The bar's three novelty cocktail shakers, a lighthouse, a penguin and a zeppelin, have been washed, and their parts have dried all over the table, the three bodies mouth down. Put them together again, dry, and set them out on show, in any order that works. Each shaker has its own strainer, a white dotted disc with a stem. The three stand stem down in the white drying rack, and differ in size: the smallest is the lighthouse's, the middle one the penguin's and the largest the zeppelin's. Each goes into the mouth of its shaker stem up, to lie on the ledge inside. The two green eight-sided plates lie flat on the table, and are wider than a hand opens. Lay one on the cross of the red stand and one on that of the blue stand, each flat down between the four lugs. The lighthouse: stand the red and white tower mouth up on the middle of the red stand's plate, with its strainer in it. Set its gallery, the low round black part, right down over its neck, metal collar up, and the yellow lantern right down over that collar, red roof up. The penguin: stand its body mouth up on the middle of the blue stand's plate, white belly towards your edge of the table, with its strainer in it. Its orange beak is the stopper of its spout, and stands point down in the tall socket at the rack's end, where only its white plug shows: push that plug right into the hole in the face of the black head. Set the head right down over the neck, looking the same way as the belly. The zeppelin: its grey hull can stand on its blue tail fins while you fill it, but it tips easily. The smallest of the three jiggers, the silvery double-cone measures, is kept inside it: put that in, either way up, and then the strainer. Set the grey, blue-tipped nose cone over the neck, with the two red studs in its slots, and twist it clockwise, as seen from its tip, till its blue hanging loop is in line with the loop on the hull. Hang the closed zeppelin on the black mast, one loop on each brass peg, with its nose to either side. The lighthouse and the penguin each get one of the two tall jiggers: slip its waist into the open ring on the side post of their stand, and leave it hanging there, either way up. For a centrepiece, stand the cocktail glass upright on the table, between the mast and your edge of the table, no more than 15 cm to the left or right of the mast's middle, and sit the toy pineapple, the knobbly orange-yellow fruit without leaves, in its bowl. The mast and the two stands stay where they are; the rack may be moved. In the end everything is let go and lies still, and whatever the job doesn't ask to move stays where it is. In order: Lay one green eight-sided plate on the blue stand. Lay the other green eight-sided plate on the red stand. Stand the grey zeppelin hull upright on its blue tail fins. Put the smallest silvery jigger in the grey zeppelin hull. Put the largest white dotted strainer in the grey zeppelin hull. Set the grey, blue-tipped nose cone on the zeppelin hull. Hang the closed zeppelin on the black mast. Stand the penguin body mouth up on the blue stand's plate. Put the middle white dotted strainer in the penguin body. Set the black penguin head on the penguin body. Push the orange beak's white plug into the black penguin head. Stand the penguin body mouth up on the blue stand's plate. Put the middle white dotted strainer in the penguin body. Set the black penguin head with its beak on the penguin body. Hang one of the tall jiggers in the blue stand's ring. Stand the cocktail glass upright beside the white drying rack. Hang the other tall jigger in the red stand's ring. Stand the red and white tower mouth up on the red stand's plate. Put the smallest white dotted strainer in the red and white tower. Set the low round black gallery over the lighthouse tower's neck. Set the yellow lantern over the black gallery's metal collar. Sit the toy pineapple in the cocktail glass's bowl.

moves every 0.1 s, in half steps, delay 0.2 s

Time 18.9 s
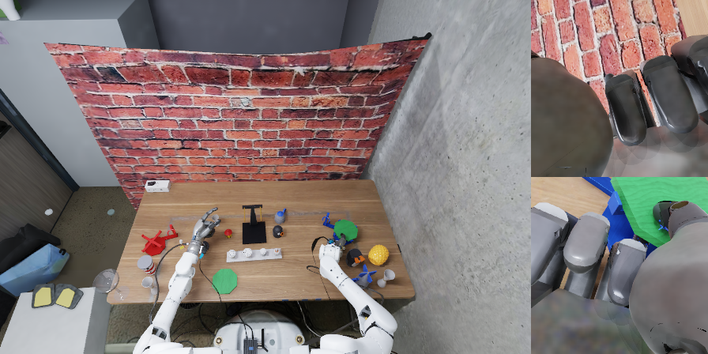C549 R597816422527507596516401503012e592753303 L441782430593484532476540589094e397768291

L524532444521526566493
R490498478e519482496 L521538439524530570489
R485494452e530476482 L521536439525532568492
R481490443 L519540438525536566490
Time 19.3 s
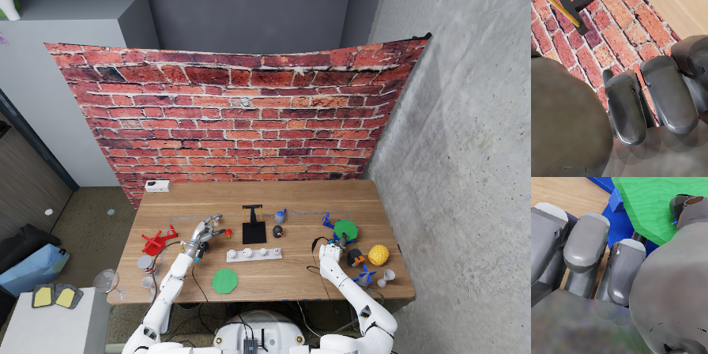C549 R597816420528507596517401503030e593752302 L445789420596523517479516597078e389763291

R479492443 L517540438526540564492
R485500462 L512542439528542563489
R494498489 L508542438528544563492
R502494502 L506544440527546559489
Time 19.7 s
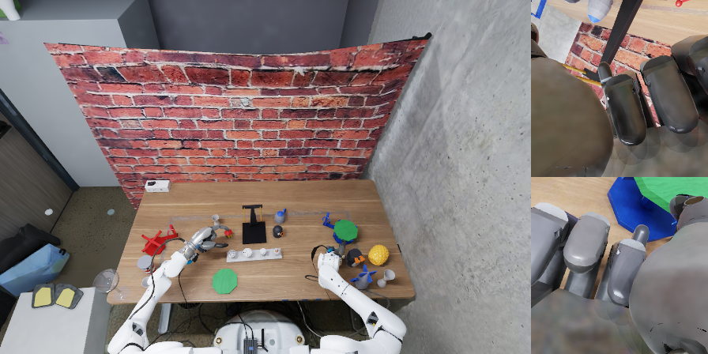C549 R593816410527508596516401503030e597750299 L449798406577564500506493600061e382756293

R502494502 L504540440527548557493
R502494502e507486507 L500544439526552554500
R500496502e506486509 L499546436524554552500
R500496502 L492552439522556551500
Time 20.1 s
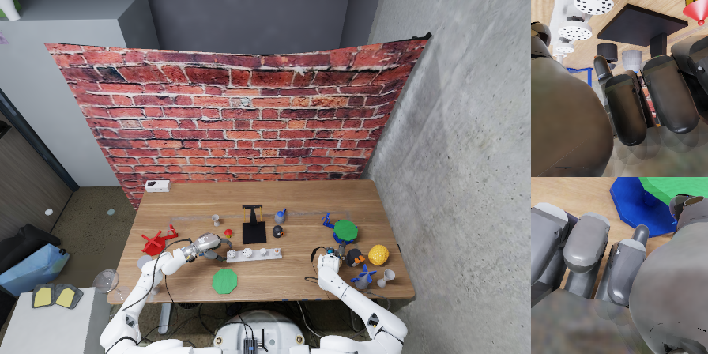C549 R594815410527507596516401503030e598749298 L450808393542591494545485588049e378749298

L485556442522560551500
L486546458517548538500
L491534474511534527500
L499516485503518513500
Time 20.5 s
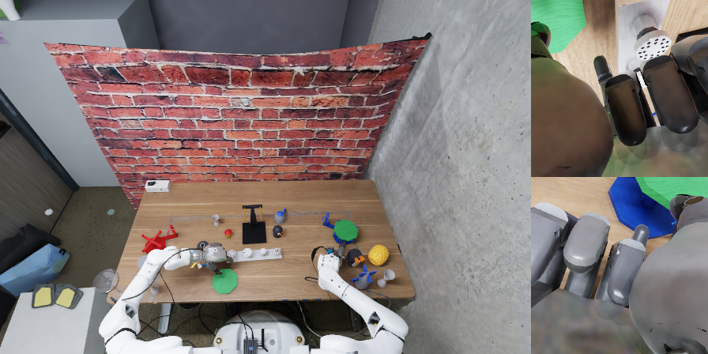C549 R594815410527507596516401503030e598748299 L446820381506600498578496562049e378745304

L505502495501506504500
L504498503
hold
hold
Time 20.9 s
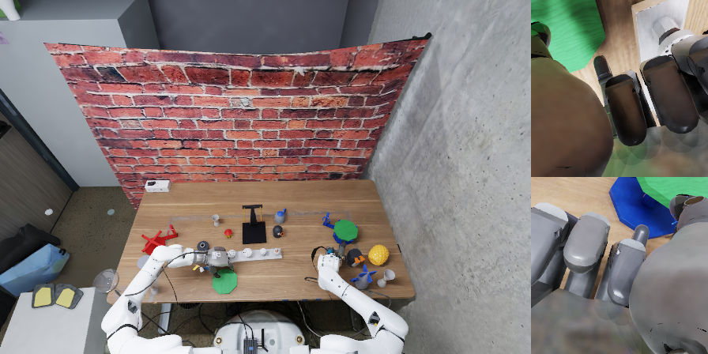C549 R593815410527507596516401503030e598748299 L446822379500600500583500556049e379744306

hold
L500514500
L500528500
L500530500
L500524498
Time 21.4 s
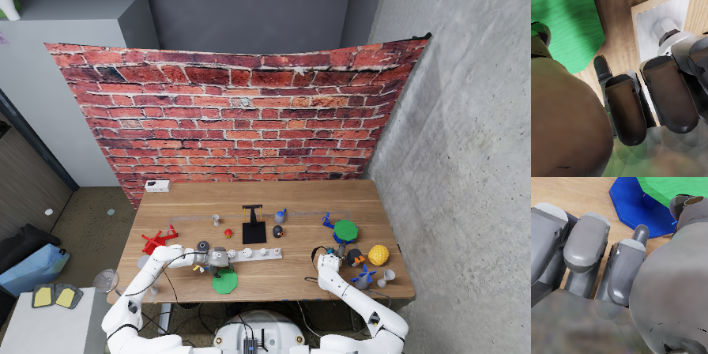C549 R594815410527507596516401503030e598748299 L446825380499600501583500555049e379745306

L500516500
L500514500
L500514488
L499512477
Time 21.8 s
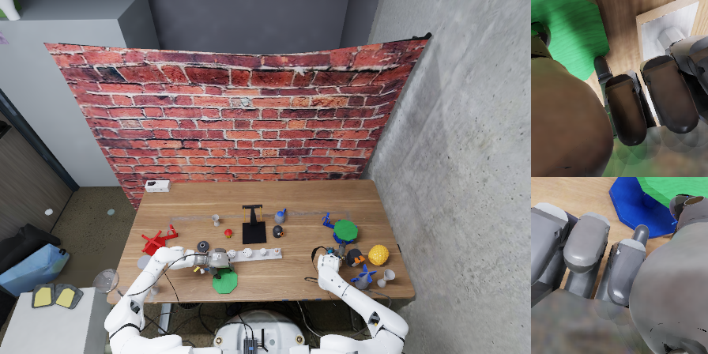C549 R594815410527507596516401503030e598748299 L446827380501600501583499555049e380746306

L498512459
L497514442
L496514438
L497514436e472484459
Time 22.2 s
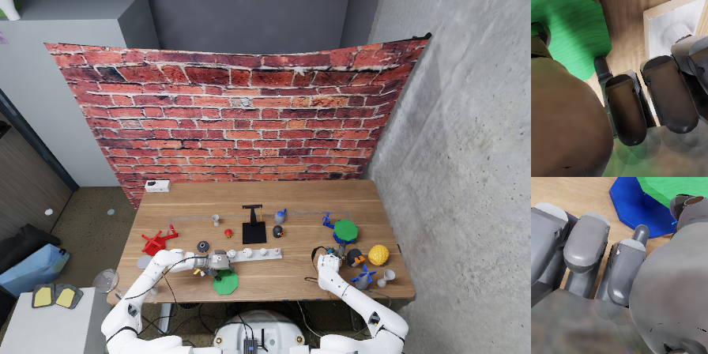C549 R594815410527507596516401503030e598748299 L447827376501600502583498556049e377745302

L497514436e473482462
L496514438
L497514453
L498514461
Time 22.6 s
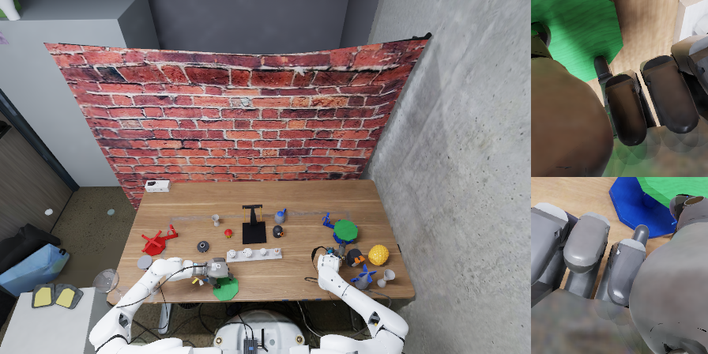C549 R594815410527507596516401503030e598748299 L447827367501600502583498556049e373743296

L496514460
L496514460
L497514465
L496514469
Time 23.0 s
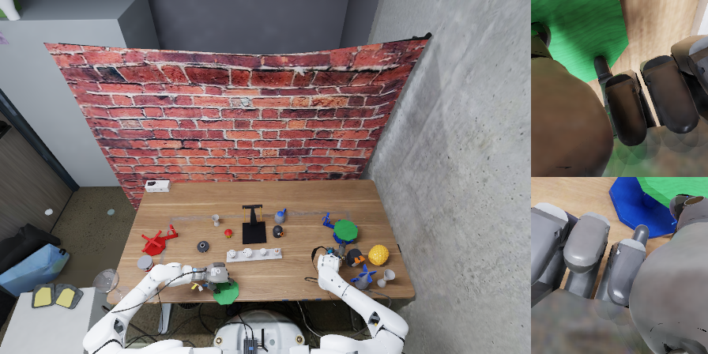C549 R594815410527507596516401503030e598748299 L447827362501600502583498556049e370741291

L496514471
L494514468
L494512468
L495514473
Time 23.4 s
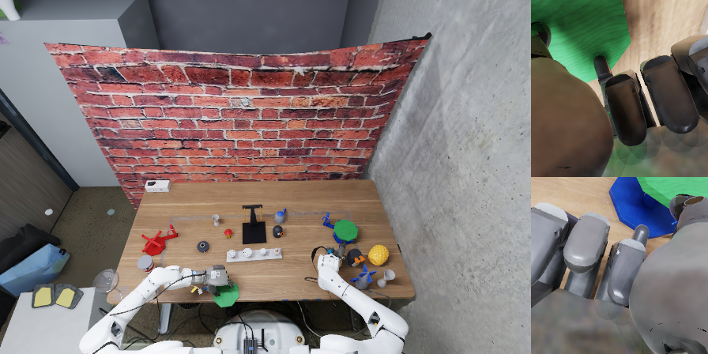C549 R594815410527507596516401503030e598748299 L447827359501600502583498556049e369740289

L496514481
L495512483
L495512483
L495512485
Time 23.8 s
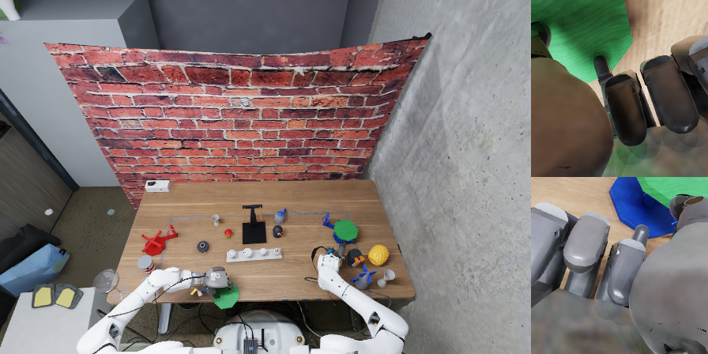C549 R594815410527507596516401503030e598748299 L447827357501600502583498556049e368739288

L495512487
L495512487
L495512487
L495512487
L495512487
L495512487
L495512487
L495512487
L495512487
L496502489498500502500
L499490494
L497472493
L497452493
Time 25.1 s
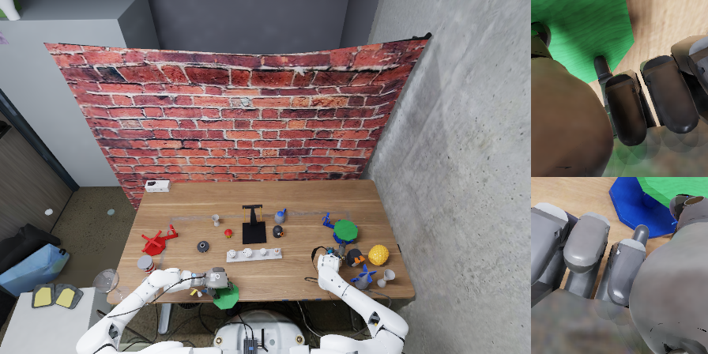C549 R594815410527507596516401503030e598748299 L447827356500600500583500556049e368738288

L518464514498500498500
L544486534497498493500e524540523
L522504541500500498500e527540528
L482514539503502505500
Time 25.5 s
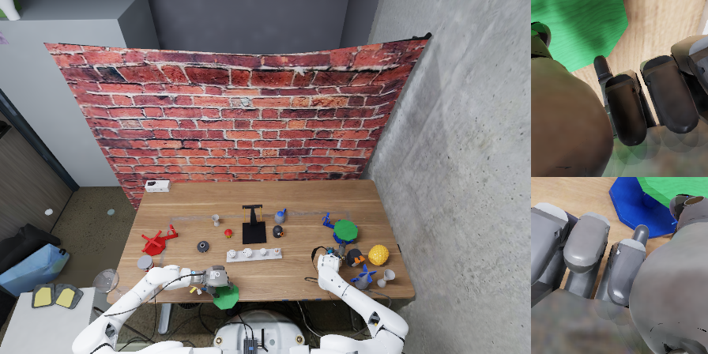C549 R594815410527507596516401503030e598748299 L451820358502600499583499556049e368737289

L476510528
L494502511
hold
hold
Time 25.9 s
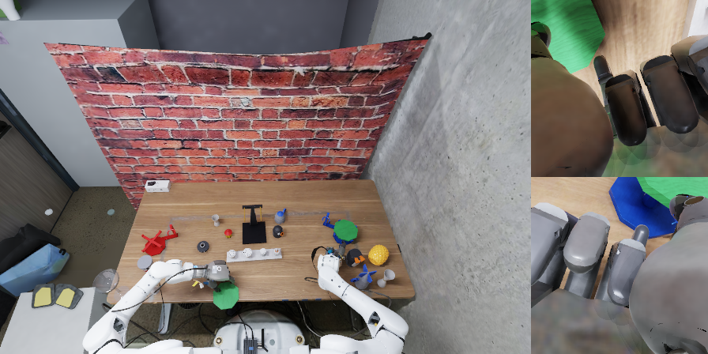C549 R594815410527507596516401503030e598748299 L448822363500600500583500556049e371741292

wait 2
L502514500
L502526498
L502520498
L500516498
L500518500
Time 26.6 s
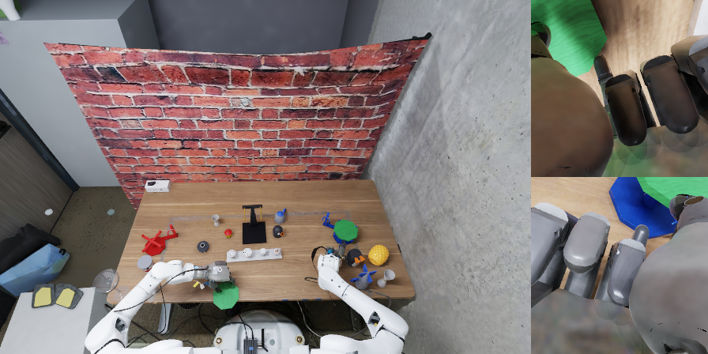C549 R594815410527507596516401503030e598748299 L449825363500600500583500556049e372743293

L500514500
L500510498
L498512498
L498512491
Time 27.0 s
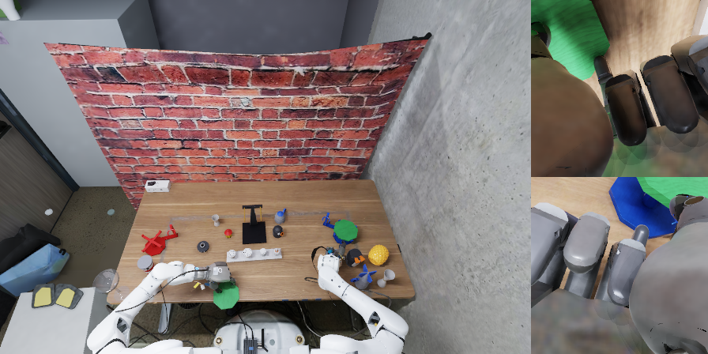C549 R594815410527507596516401503030e598748299 L449827363501600501583499556049e372744293

L497512485
L498512481
L497512475
L497512477
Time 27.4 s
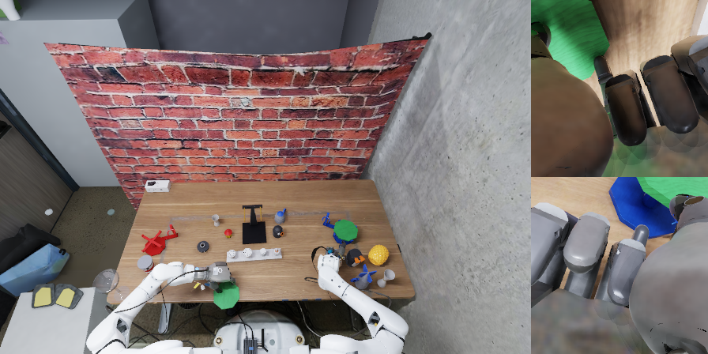C549 R594815410527507596516401503030e598748299 L449827363501600502583498556049e372744292

L496512481
L495512485
L495512485
L495512485
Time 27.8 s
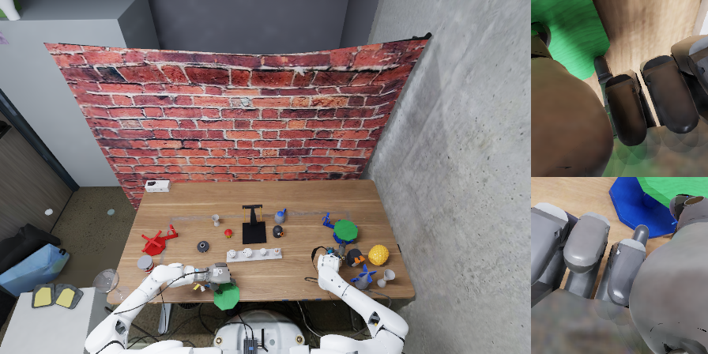C549 R594815410527507596516401503030e598748299 L449827362501600502583498556049e371743291

L495512485
L495512485
L495512485
L495512487
L495512487
L495512487
L495512487
L495512487
L498500489
L499490494498500502500
L498470491
L493452493498500502500
L507456504493484486496
L523466515488466471500
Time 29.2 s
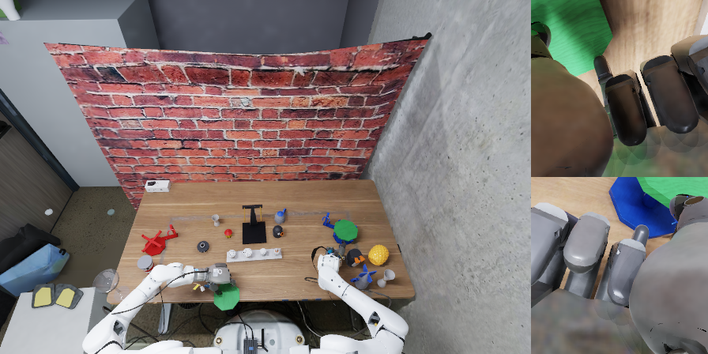C549 R594815410527507596516401503030e598748299 L449822360501600499583500556049e370741290

L522486515483456464500
L516496513481452461500
L508502510479452461500
L507504506477454463500
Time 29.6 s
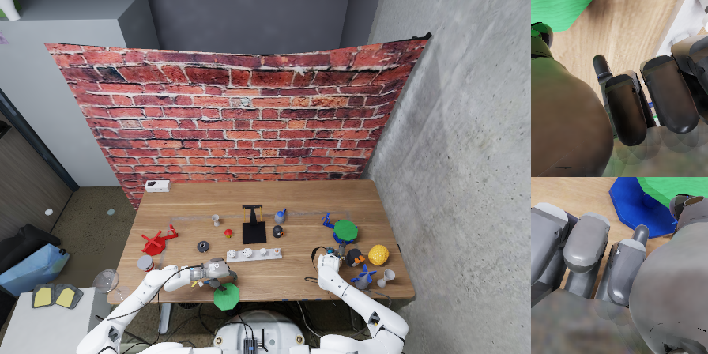C549 R594815410527507596516401503030e598748299 L455815365528596493561488578046e369741284

L503502505477454463500
L502498502477454461500e510526443
L498498498478454459495e510524439
L497496495478454459495
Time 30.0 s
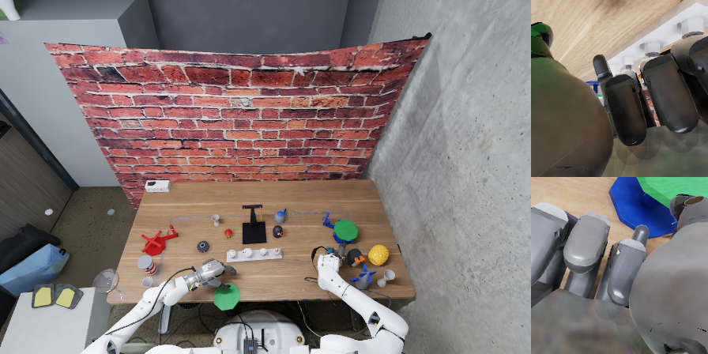C549 R594815410527507596516401503030e598748299 L456814367556583494528488595046e369744274

L493496493475456460500
L491492492476456458500
L487492491478456459500
L484492489476456458500
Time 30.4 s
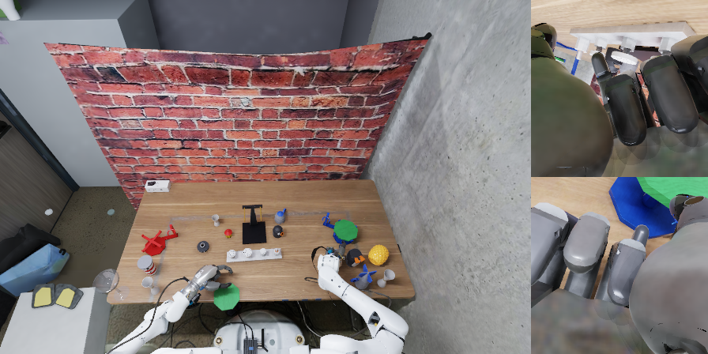C549 R594815410527507596516401503030e598748299 L454812368579562505493501600040e372748263

L481492484476456458500
L479490483476456458500
L475490481476458458500
L474490478476458458500
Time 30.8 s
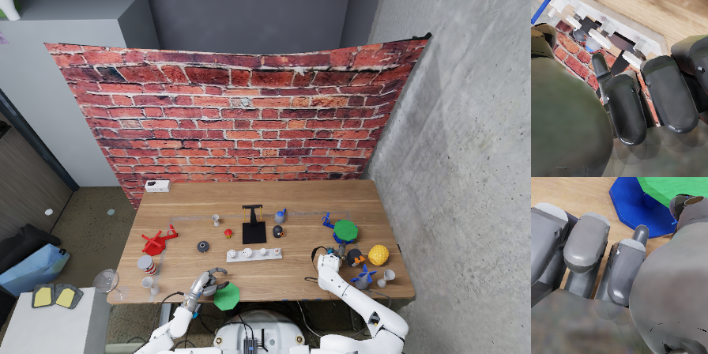C549 R594815410527507596516401503030e598748299 L449810366589538525465524590040e375750252

L470494476474458458495
L469496471474460458495
L468500467474460458500
L469506463474458458500
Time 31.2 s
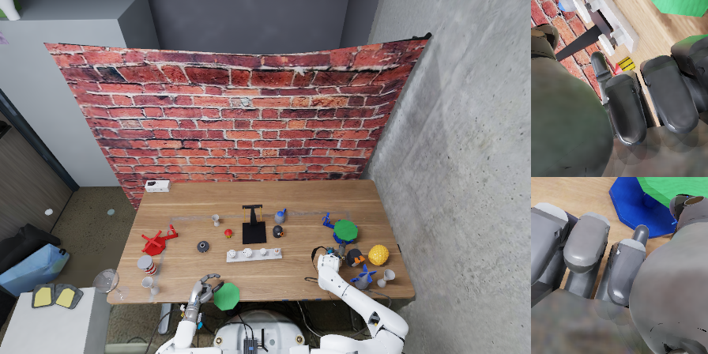C549 R594815410527507596516401503030e598748299 L443809362587517547452552570035e379751240

L472512458472460458500
L472516456472460458500
L477520452470460457500
L482524449470462457500
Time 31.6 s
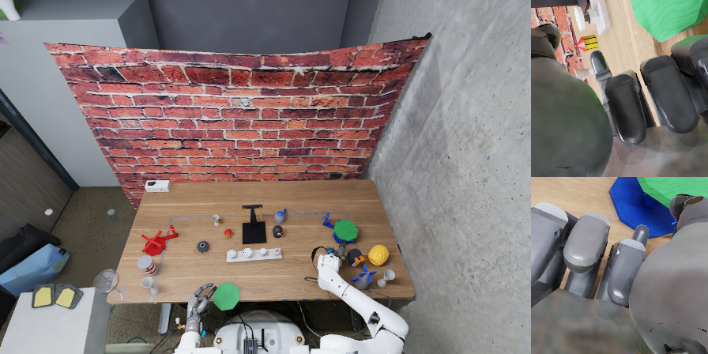C549 R594815410527507596516401503030e598748299 L436811355572504569455578543035e385749229

L490534447468464459500
L496544448466464458500e554500448
L522552453466468456500e564512458
L539556457464470456500
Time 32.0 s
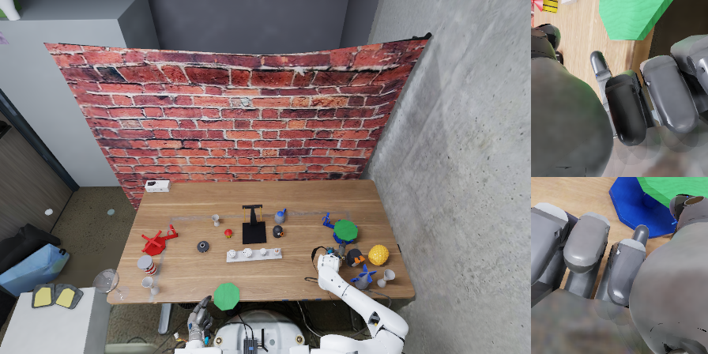C549 R594815410527507596516401503030e598748299 L433819344551504586475596511035e393749220

L549544471473480464500
L550526486481490472500
L527512495491496484500
L510500502e515504495
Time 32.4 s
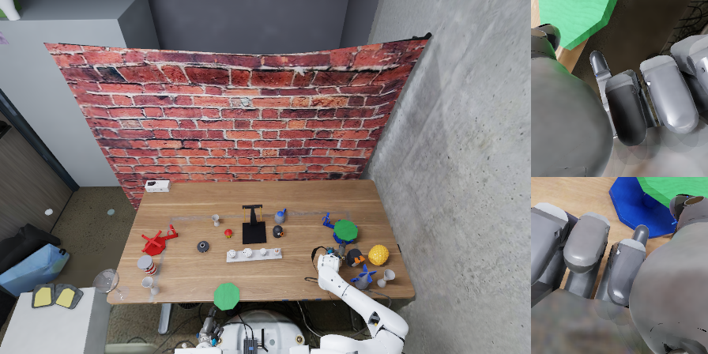C549 R594815410527507596516401503030e598748299 L442830337539511591501599488035e402752215

L502496502e513502495
hold
hold
hold
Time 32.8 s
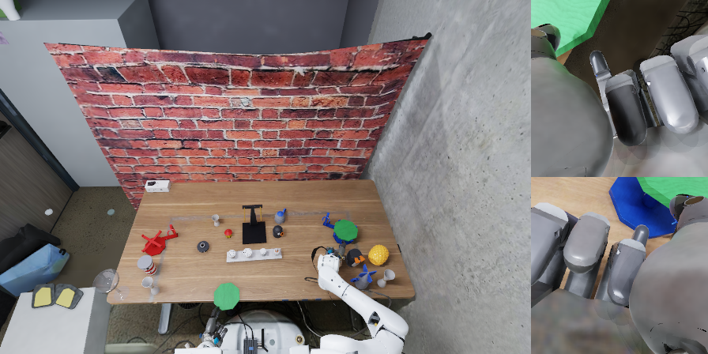C549 R594815410527507596516401503030e598748299 L443830337539511591503599487035e404753215

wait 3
L507502514
L513506527
L514506531
L511504525e528524512
L507504516e530518502
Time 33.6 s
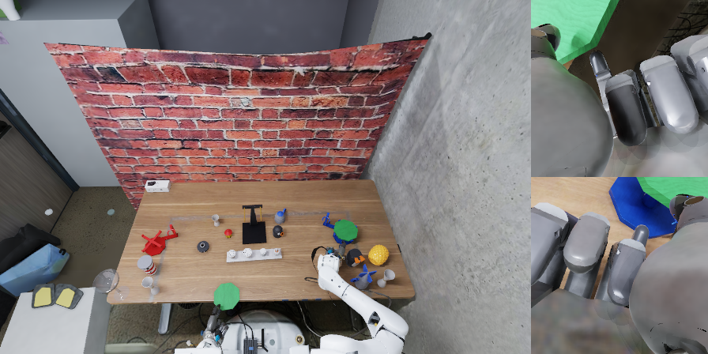C549 R594815410527507596516401503030e598748299 L445830341539510591503599488035e406756217

L502504513
L498504508500498502467
L499502504500498502467
hold
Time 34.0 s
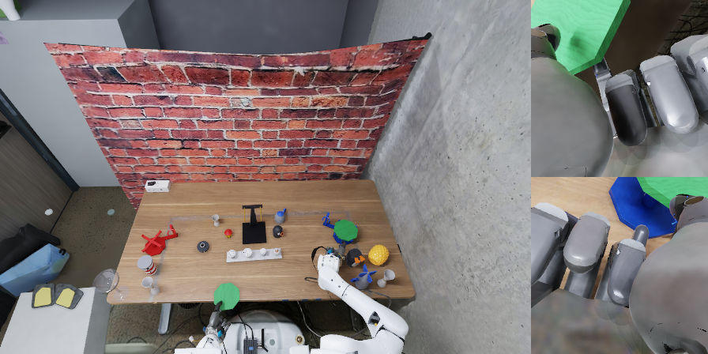C549 R594815410527507596516401503030e598748299 L446830344539510592503599488007e409758218

hold
hold
L500494500
L500488500
L502474500
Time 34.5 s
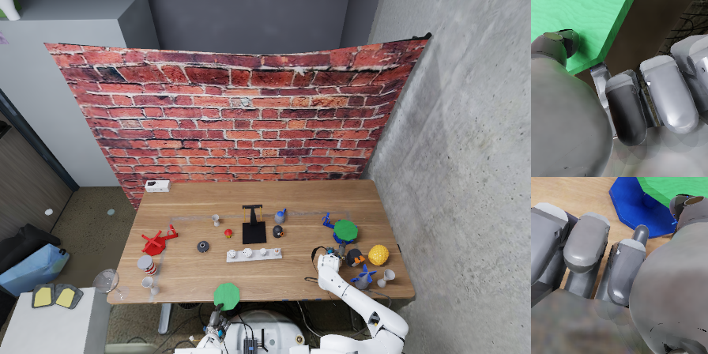C549 R594815410527507596516401503030e598748299 L446830344538511592503599487007e410759218

L500468500e517492485
L500478500e517494487
L496492499
hold
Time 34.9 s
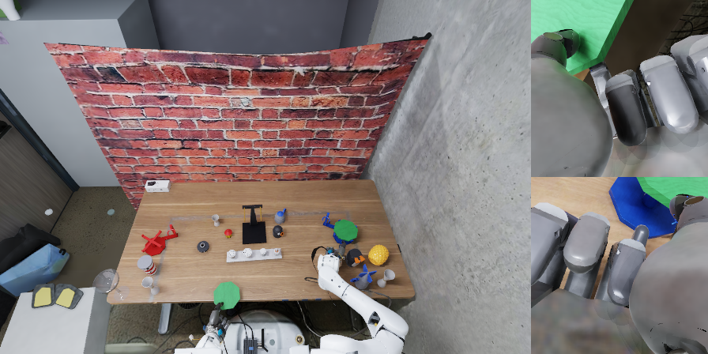C549 R594815410527507596516401503030e598748299 L446825344539510592503599487007e411758217

hold
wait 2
L523498497502510498497
L548496495504518499497
L582494490507534497497
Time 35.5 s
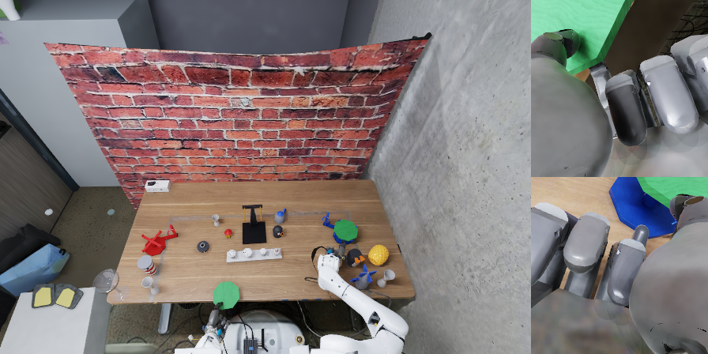C549 R594815410527507596516401503030e598748299 L447825344540510591503599488007e411758217

L609492487509544498497
L614498482508550500497e479510524
L615504478508552500497e481516531
L610508473510552500497
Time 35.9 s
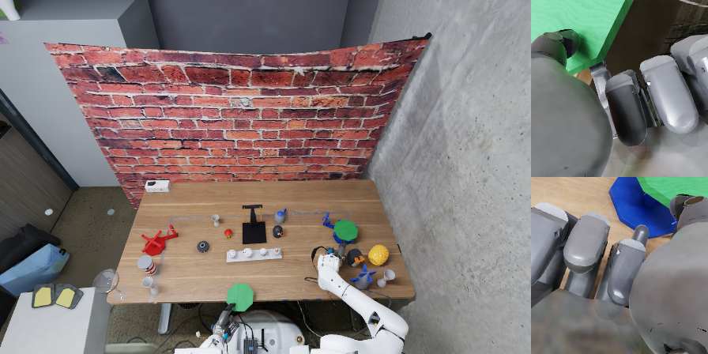C549 R594815410527507596516401503030e598748299 L467824341565505576501600493007e406758220

L608510469512554502497
L601512464517562506497
L592514462523568507497
L561510470527570508497
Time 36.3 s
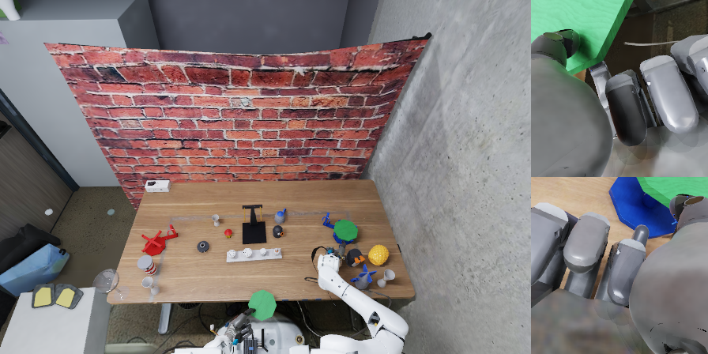C549 R594815410527507596516401503030e598748299 L489825334589500545499600502007e399761230

L542502476531572506497
L513488495539568508497
L500478502541566508497
L483470511543564511497
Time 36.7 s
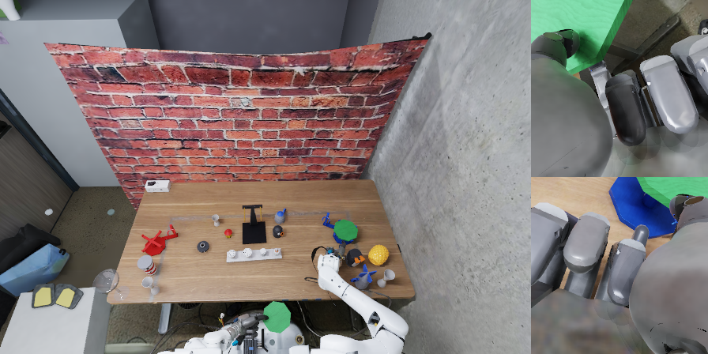C549 R594815410527507596516401503030e598748299 L499825329600500495501597526007e387761248

L474464519545564511497
L464462527548562514497
L457464532550558516497
L451466539549556520497
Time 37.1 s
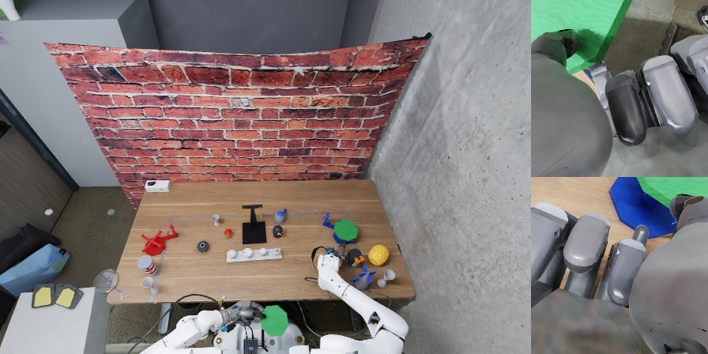C549 R594815410527507596516401503030e598748299 L495818330587516453513584552007e377755267

L448468543551556523497
L446468546552554523497
L445470542552552525497
L440474543551552529497
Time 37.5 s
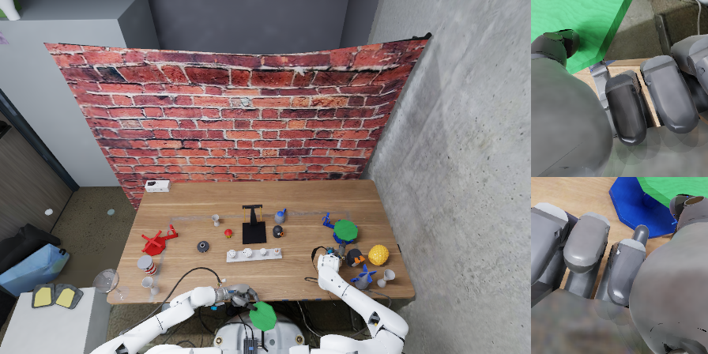C549 R594815410527507596516401503030e598748299 L485811337558548434528564572007e372747280

L438476543551550531497
L442476543551550531497
L449474539551552529497
L446476542549550532497
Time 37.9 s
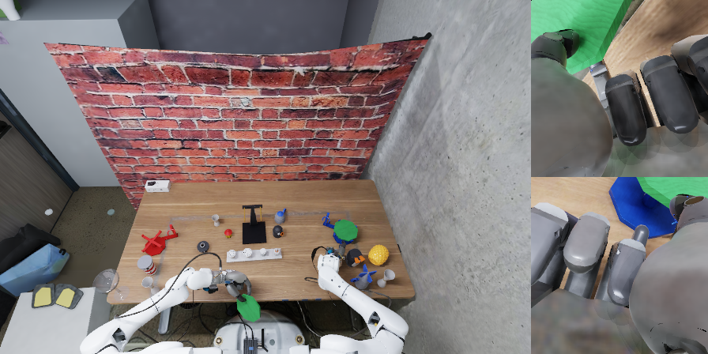C549 R594815410527507596516401503030e598748299 L473807345520580443545544578007e369740289

L435480546548548536497
L461486531528528522497
L490492510509508506497
hold
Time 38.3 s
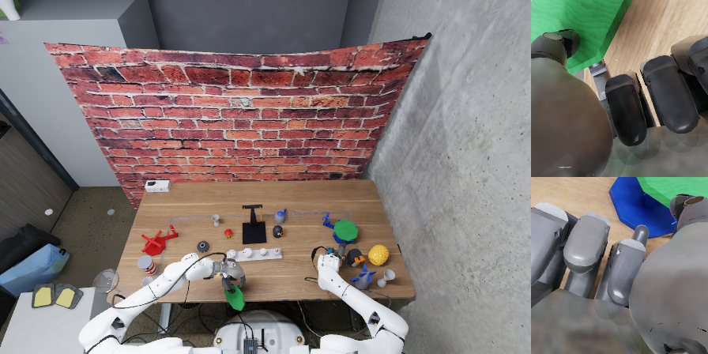C549 R594815410527507596516401503030e598748299 L464803352489594467560533573007e369736295

hold
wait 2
L477500514519522516497
L456498528539544530497
L444492544543550537497
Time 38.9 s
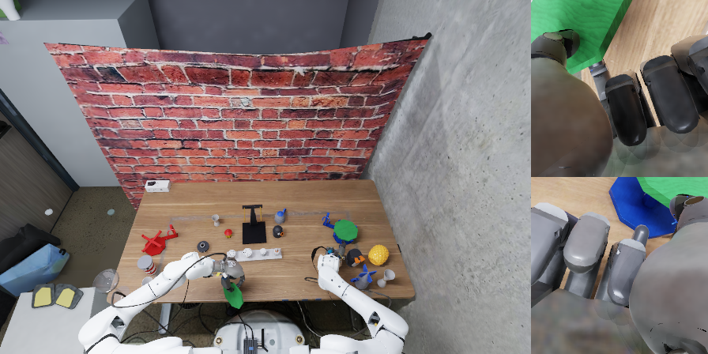C549 R594815410527507596516401503030e598748299 L461803353481595475564531570007e369735296

L437490548543548541497
L437498548540550543497
L440506543538552544497
L436510544534552546497
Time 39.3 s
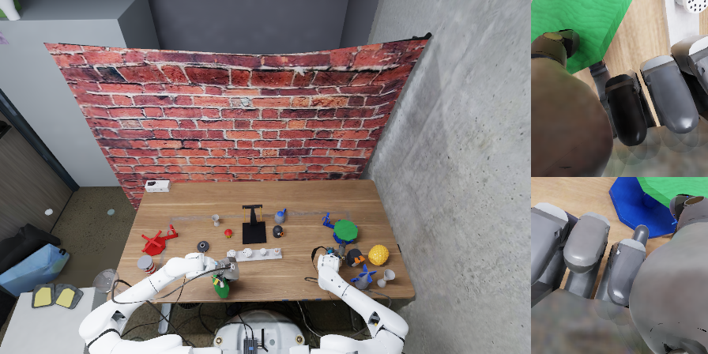C549 R594815410527507596516401503030e598748299 L447803362452586517578533554007e369733300

L434510544529552547497
L429508549526550550497
L427508548524550554497
L420504551519548555497
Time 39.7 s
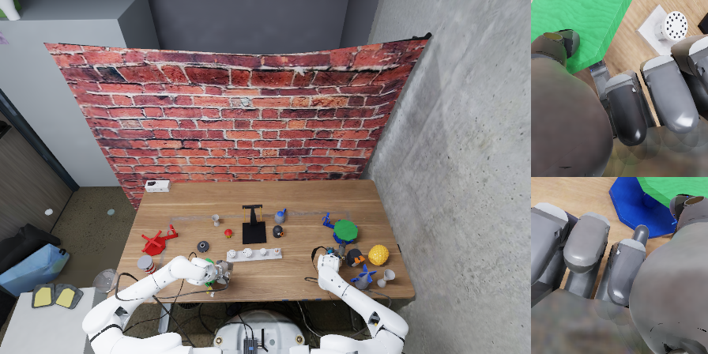C549 R594815410527507596516401503030e598748299 L432806372439557555579552533007e371732304

L414502550515544558497
L413492556512536553497
L419484559508530549497e497460526
L416472562508522540497e491442525
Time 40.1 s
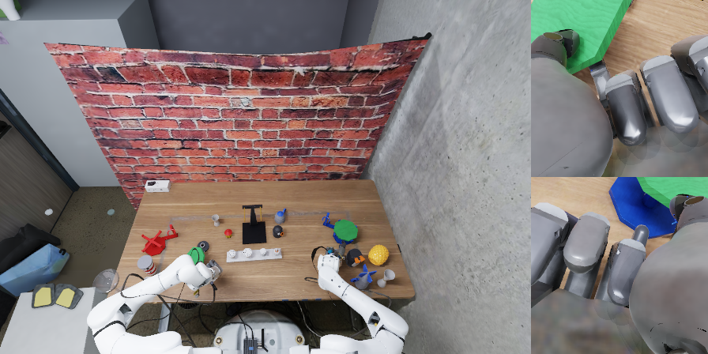C549 R594815410527507596516401503030e598748299 L414806383444525579560578518007e372731307

L411466566507516534497
L403470556502504529497
L397476544497496524497
L390484539494492519497e495452513
